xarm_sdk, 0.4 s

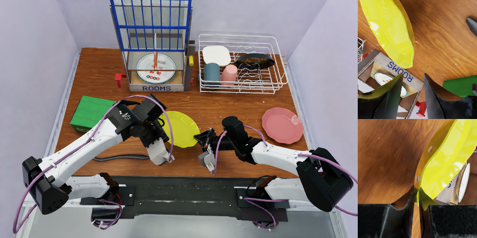R 219 -37 77, 13 86 -50, 41 41 81, 4. L 201 125 180, 20 -35 -92, -48 78 -40, 31. Camera -168 68 934, 49 -3 -87, 1 -100 5
right.set_servo_cartesian([219.2, -37.0, 76.8, 121.5, -17.2, 161.3])
right.set_gripper_position(42)
left.set_servo_cartesian([200.6, 124.5, 180.5, -156.3, -0.6, -148.9])
left.set_gripper_position(305)

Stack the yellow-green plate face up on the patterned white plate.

right.set_servo_cartesian([220.6, -39.0, 75.7, 121.8, -17.5, 160.6])
right.set_gripper_position(0)
left.set_servo_cartesian([201.6, 121.0, 169.2, -157.7, -0.9, -148.8])
left.set_gripper_position(357)
